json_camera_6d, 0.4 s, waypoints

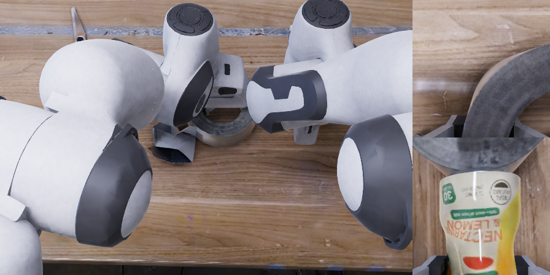R 171 -59 1217, -1 44 90, 3 -90 44, 54. L -23 -52 1232, 0 44 90, 100 0 0, 28. Camera 1127, 0 -42 -91
{"right": {"position": [0.171, -0.059, 1.217], "rotation": [-0.999, -0.033, 0.008, 0.033, -0.898, 0.439], "gripper": 0.054}, "left": {"position": [-0.023, -0.052, 1.232], "rotation": [0.003, -0.900, 0.436, 1.000, 0.002, -0.003], "gripper": 0.028}}

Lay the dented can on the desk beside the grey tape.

{"right": {"position": [0.184, -0.061, 1.219], "rotation": [-1.000, -0.017, -0.001, 0.015, -0.910, 0.415], "gripper": 0.047}, "left": {"position": [-0.032, -0.052, 1.233], "rotation": [0.010, -0.906, 0.424, 1.000, 0.008, -0.007], "gripper": 0.021}}
